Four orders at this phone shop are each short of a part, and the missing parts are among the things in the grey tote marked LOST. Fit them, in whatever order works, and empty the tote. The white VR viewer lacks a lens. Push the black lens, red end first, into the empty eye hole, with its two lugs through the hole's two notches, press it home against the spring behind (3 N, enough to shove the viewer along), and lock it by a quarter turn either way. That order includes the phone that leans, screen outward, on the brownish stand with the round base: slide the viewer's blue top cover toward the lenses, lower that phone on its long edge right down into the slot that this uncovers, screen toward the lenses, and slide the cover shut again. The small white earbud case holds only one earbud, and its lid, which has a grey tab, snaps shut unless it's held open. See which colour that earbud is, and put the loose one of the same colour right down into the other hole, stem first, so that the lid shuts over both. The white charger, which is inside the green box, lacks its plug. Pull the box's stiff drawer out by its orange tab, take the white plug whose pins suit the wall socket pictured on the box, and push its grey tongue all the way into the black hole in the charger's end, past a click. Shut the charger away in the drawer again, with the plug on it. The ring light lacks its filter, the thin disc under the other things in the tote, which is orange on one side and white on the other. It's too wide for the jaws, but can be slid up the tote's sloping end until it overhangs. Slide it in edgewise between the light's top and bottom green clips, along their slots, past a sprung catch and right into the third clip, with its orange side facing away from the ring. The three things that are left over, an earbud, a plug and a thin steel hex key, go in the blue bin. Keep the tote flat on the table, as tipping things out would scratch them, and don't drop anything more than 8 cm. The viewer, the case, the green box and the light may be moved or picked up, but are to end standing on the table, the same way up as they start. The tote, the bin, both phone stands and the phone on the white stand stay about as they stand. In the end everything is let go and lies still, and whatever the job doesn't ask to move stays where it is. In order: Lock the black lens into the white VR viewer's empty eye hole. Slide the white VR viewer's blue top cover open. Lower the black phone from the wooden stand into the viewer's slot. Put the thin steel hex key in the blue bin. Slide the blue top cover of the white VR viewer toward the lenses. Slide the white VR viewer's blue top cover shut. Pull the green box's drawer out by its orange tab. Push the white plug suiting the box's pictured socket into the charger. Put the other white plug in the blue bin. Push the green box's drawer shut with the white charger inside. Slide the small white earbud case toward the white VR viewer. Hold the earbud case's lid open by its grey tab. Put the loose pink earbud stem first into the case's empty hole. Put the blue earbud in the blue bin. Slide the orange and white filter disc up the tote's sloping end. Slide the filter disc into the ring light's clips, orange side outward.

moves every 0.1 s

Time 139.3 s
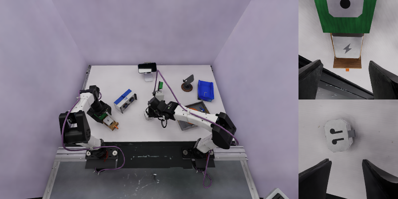C559 R514709357479579557598515515049 L430720350500600496559503581070

R555515498486513494505
R555515497485513494505
R553515496485513494500
R553515496485513495500
R552515495485512495500
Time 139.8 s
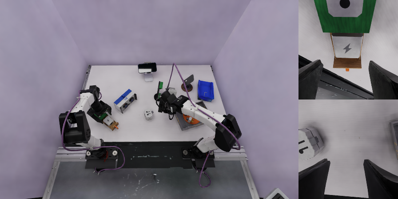C559 R533710362491586550599514493054 L430720350500600496559503581070

R551515494485512495500
R551515494485512495505
R550515493484511495505
R549514494485510496500
R548514494484510496500
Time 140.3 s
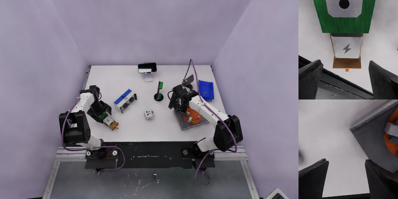C559 R552712366502592539595510470058 L430720350500600497559503581070

R546515496484509496500
R542515496484508496500
R529513495487504497500
R523511493488503497500
R519510493489502498500
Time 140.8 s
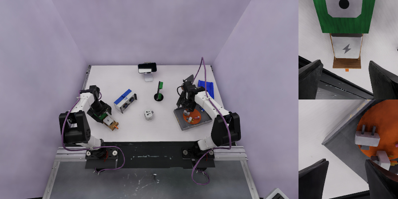C559 R565715368509595529590505457058 L430720350500600497559503581070

R520510494490503498500
R519511493490503498500
R516510492490501498500
R512509492491500498500
R511509493492500498500
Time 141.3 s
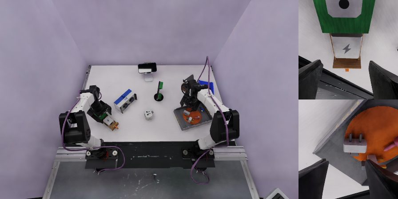C559 R572716370511596524587502451058 L430720350500600497559503581070

R510509492492500499500
R510509492491500499500
R510508492491500499500
R506507491492500499500
R503507490493499499500
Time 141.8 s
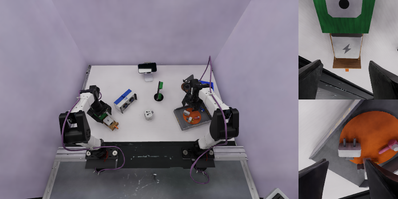C559 R575717370512597521586501449058 L430720350500600497559502581070

R501507489493498499500
R501507490494498499500
R501507490494498499500
R501507490494498499500
R501506490494498499500
R501505492495499499500
R500503495497499500500
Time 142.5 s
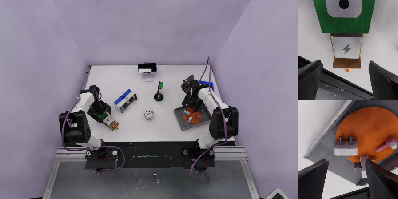C559 R575718368513598517586497450058 L430720350500600497559502581070

R500501497
hold
hold
hold
R498510500500500500495 L501508499500500500490
R497517499500500500495 L501515499500500500490
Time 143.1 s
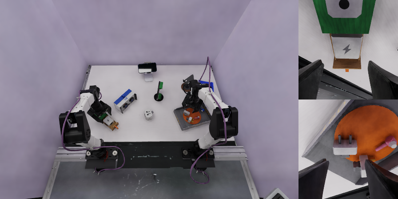C559 R575719367512598515587497450056 L430721350500600496559503580064

R496523499 L502519499500500500493
R496520501 L501514502
R496517506 L500513504
R496514508504501500500 L500512505
R496514507504501500500 L500513503
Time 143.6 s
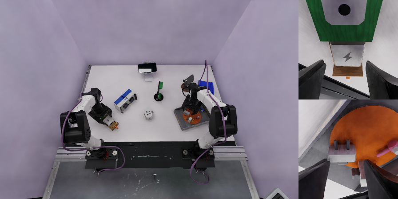C559 R575725366513598514587496450054 L430725350500600498560502580060

R496514506503501500500 L500513502
R497514505 L500514501
R498515503 L500514501
R498515504 L500514501
R498511505 L500512501
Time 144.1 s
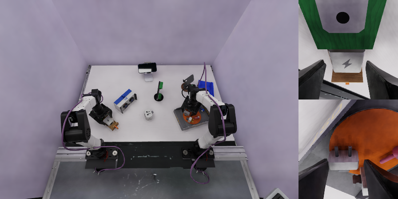C559 R575729366512598513587496450054 L430728350500600498560501580060

R498508506503501500500 L500509501
R498505505 L500507501
R498504505 L500506500
R498504503 L500506500
R498503503 L500506499
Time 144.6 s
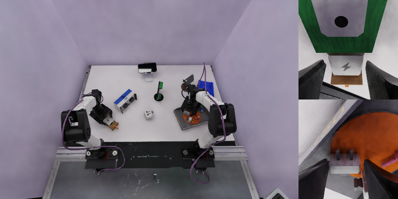C559 R575730367512598515587497450054 L430729350500600498560501580060

R498503502 L500505499
R498501503 L500503500
R499501502
hold
hold
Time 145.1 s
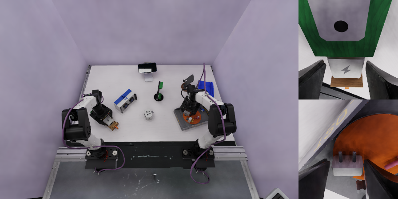C559 R574731367512598516586498450054 L430730350500600497560502580060

hold
hold
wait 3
R502500499496500501500 L500500500500500500469
R503500499492500503500 L500500500500500500469
R503499498489500506500 L500500500500500500460
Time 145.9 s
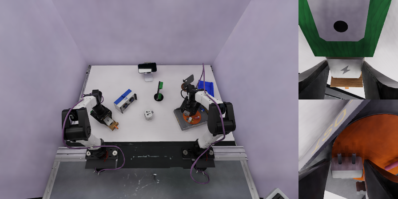C559 R574732367512599512586496450054 L430730350500600497560502580048

R501496499488500508500 L500500499500500500460
R501495499491500508500 L500485500500500500460
R499495498494499506500 L500470500500500500460
R499494497497499504500 L500466500
R499494498498499504471 L503457506505498499490
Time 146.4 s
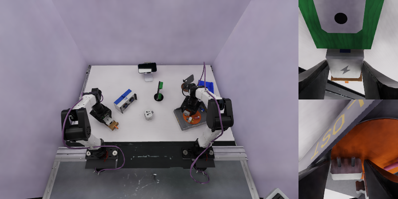C559 R575732367508600505586495449049 L430726351500600496560503580048

R499494498498499504471 L506454508510496498490
R499494498498499503460 L512454512516493496490
R500495498498499503460 L516456517521490494490
R500480500499499503460 L518461520523489493490
R499466501500500502460 L518465521523489492490
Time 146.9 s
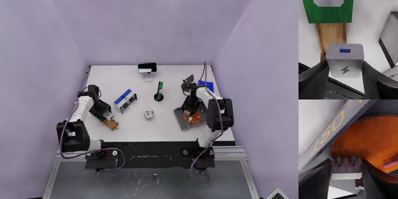C559 R575730367506600503586496450044 L434713354503599515552486584048

R499465501 L514474519519491494490
R492461500503501502490 L514478520519491494490
R485458498505502504490 L513479521519491494490
R482457499507502504490 L513479521520492494490
R475456503510505506490 L512477523521492495490
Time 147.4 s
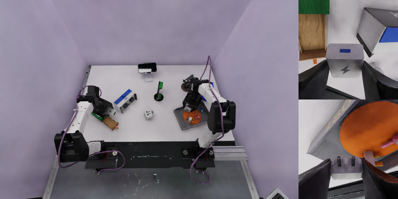C559 R573718369503600506586500449044 L438708358506594532542468585048

R468458505512506507490 L512477524522492495490
R463458506514508509490 L512476525522492495490
R471467505511507508490 L508479522519493496490
R470467507513508509490 L508477524520493495490
R468467510514509509490 L508476525521492496490
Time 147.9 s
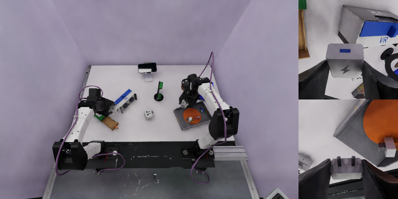C559 R563707370497598517582513444044 L443705362508588548534453581048

R463466511516509510490 L509476526522491496490
R458462516519510511490 L509473528525490496490
R456460520521511513490 L508471530527489495490
R460463522521511512490 L507471529526489495490
R458463523523512513490 L507469531527489495490
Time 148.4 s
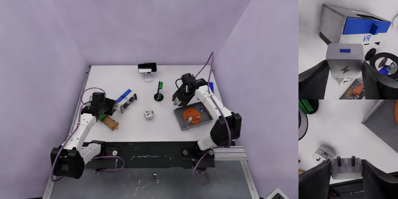C559 R549698372489594531576528441044 L447704366507577563525438574048

R458463525524513513490 L508467533529488495490
R463466524523512512490 L506467531527489495490
R462469525523513512490 L507465531529488494490
R461471525523514513490 L506461533530486493490
R466475523521513512490 L505463530529488494490
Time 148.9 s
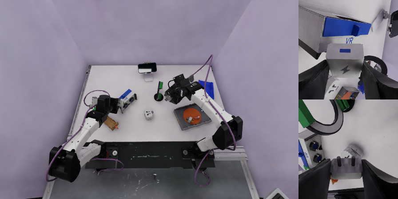C559 R534691376483585549566547441044 L452703372503563577517423562048

R463474523523513513490 L506461530530487493490
R462472526525515514490 L505459532532486492490
R466473524524513513490 L505461528529487493490
R462472524525513515490 L505462529529487492490
R461472527526515516490 L505461530531486491490
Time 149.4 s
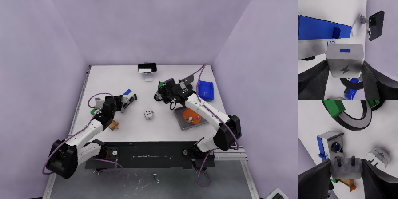C559 R521689380480573565555563446044 L456701378497546589509411546048

R467474525523514515490 L503462526528487492490
R462477524524513516490 L505462525530487491490
R461481527525515516490 L504456525533486489490
R467484523522513514490 L503458522530487490490
R462484522523513516490 L500459516525490491490
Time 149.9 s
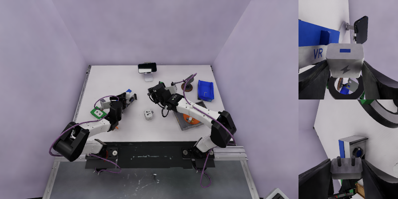C559 R507688384480557580544578455044 L460703385490528595504404529048

R462482523525514518490 L495454511521492491490
R469480521523514517490 L494457507517494492490
R465485518523513518490 L495468504512496494490
R469484517522513518490 L496474503510497495490
R470483517522513518490 L497475503509497495490
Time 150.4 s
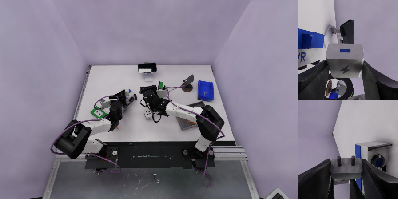C559 R494691390483539591532589468044 L460697387487519597499402519048

R474486513520512517490 L497477502508497496490
R480483511518511516490 L498482502507498497490
R484479509517510516490 L499486501505499497490
R487477507515508515490 L501490501503500498490
R489476505514507514490 L501496500
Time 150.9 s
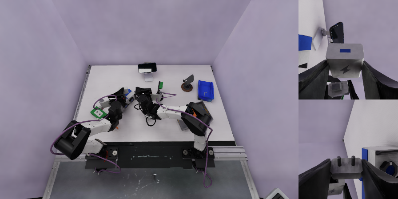C559 R487695393488526596523595477044 L459692387485513598495401512048

R489476504512506513490 L502498500
R490477503511505511490 L502501501
R489478502511505510490 L502501501
R489479502511504510490 L502501501
R491479501509504509490 L502501501
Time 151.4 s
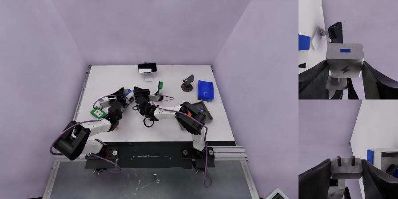C559 R484696395490519598518597483044 L459691387485512598495401512048

R494478500508503509490 L502501501
R496477499507503508490 L502501501
R496477498507502508490 L501501501
R496479498506502507490 L501502501
R496480498505502507490 L500503500
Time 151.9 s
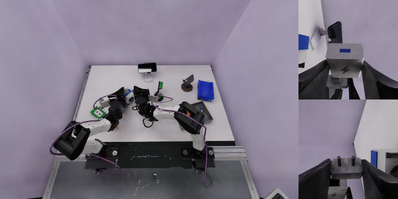C559 R483694395491516598515598485044 L459691387485512598495401511048

R497483498505502506490 L500503500
R498487499503501505490 L500502500
R500492500502501503490
R501497500
hold
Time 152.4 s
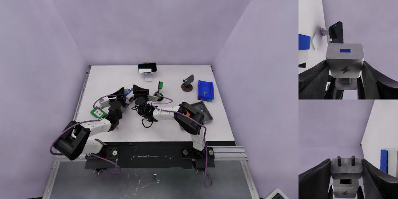C559 R483690395492512599510599489044 L459691387485513598495401512048

hold
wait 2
R496501500499499501490
R493501500498499503490
R491502500498499504490
R489505500497499504490
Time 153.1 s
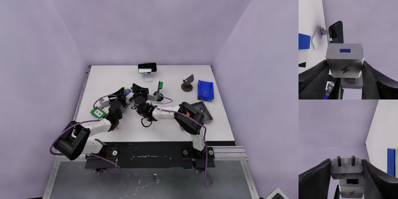C559 R481687395491511599505599490044 L459691387485513598495401512048

R489511499496499503490
R489514499495499502490
R492514499495500501490
R495513499496500500490
R498512499496500499490
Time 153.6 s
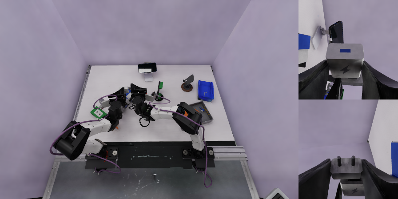C559 R478688395490512599501599488044 L459691387485513598495401512048

R500512500497500498490
R500512500497500497490
R500511500497500498490
R500510500498500498490
R500507500
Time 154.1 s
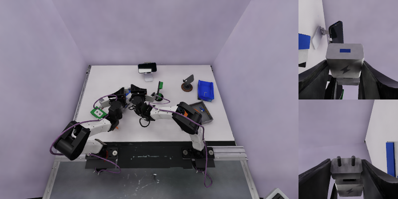C559 R478690395491514599502599486044 L459691387485513598495401512048

R500503500
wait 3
R499499500
R499499500500500499490
R498499500
R497499500
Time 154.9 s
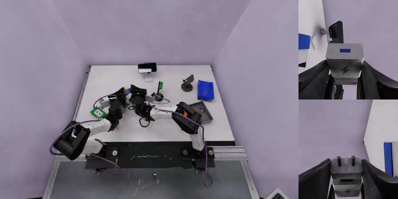C559 R478691395491515598503599485044 L459691387485513598495401512048

R495499499
R495501499
R495502498
R496502499
R494501498
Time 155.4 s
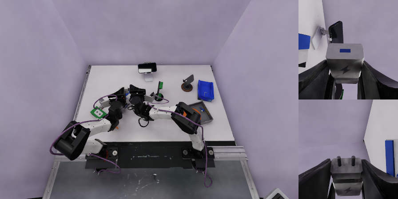C559 R476691395490515598503599485044 L459691387485513598495401512048

R494501498
R493500498
R493500498
R491500498
R490500497
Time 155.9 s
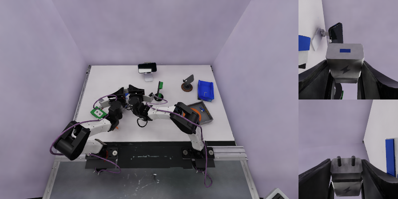C559 R475691395492515599504599485044 L458691387484513598495401512048

R491500497
R492500497 L502501500
R493500497 L503501500
R493500497 L503501500
R493500496 L503500499
